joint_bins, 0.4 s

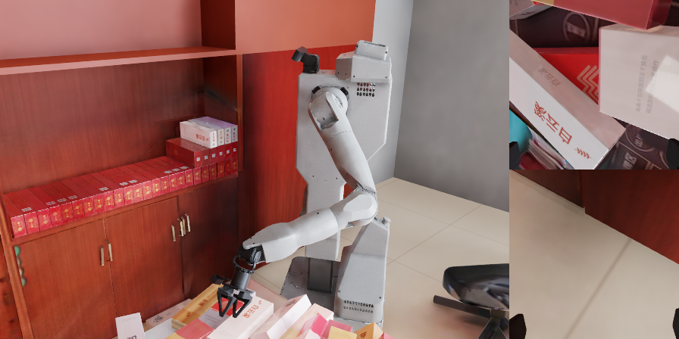R joints -3 -7 -2 7 -4 38 9, 291 -317 -237, 74 1 -67, 1 -100 0, 89. L joints -36 35 37 -86 -32 36 37, 219 827 177, 18 55 -81, -28 -77 -58, 88. Torso joints -385. Base. Camera -184 1995 1138, 24 -91 -34, -97 -26 0

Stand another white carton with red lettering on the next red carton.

128 128 128 128 128 128 128 252 160 145 116 173 129 116 134 251 128 128 128 128
